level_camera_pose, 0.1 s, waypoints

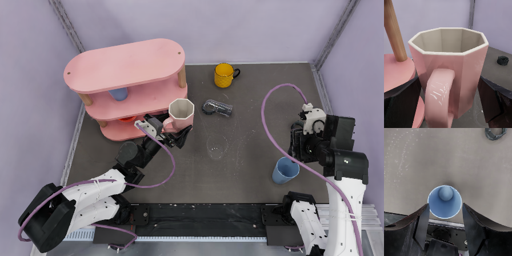R 314 738 329, -12 77 63, 99 2 15, 46. L -69 706 429, 65 -25 72, 74 -1 -68, 78. Camera 960, -3 87 49, 100 4 0
R578684332488577563599502515046 L483677357565475572574499432078

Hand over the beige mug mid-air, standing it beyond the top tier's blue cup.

R570674332480574564597506523047 L495676348570470565568499427038
